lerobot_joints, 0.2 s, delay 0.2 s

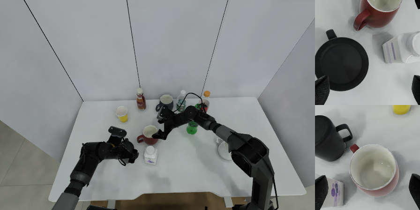R joints 35 117 -93 48 48 -61, 360 72 129, 8 73 -68, 93 -30 -20, 98. L joints -11 61 -47 -15 56 16, 232 214 154, 35 -29 -89, -38 -91 14, 99. Camera -63 68 844, 63 0 -78, -2 -100 -2
{"right_j1.pos": 34.8, "right_j2.pos": 117.0, "right_j3.pos": -92.6, "right_j4.pos": 48.3, "right_j5.pos": 48.1, "right_j6.pos": -60.8, "right_grip.pos": 99, "left_j1.pos": -10.9, "left_j2.pos": 61.1, "left_j3.pos": -47.4, "left_j4.pos": -15.1, "left_j5.pos": 56.0, "left_j6.pos": 16.2, "left_grip.pos": 99}

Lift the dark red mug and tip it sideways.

{"right_j1.pos": 33.1, "right_j2.pos": 115.7, "right_j3.pos": -86.0, "right_j4.pos": 55.2, "right_j5.pos": 44.9, "right_j6.pos": -78.7, "right_grip.pos": 100, "left_j1.pos": -10.9, "left_j2.pos": 61.1, "left_j3.pos": -47.3, "left_j4.pos": -15.1, "left_j5.pos": 56.0, "left_j6.pos": 16.2, "left_grip.pos": 100}
